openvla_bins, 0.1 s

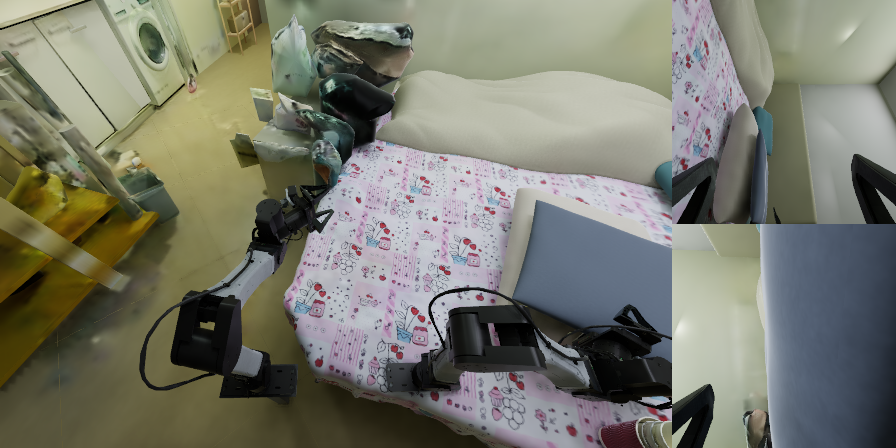R 645 226 609, 66 -49 57, -7 71 70, 98. L -24 -66 752, 80 -50 34, -6 -62 -78, 98. Camera 852, 0 -62 -78

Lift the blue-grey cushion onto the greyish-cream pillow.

128 128 128 128 128 128 255 128 128 128 128 128 128 255
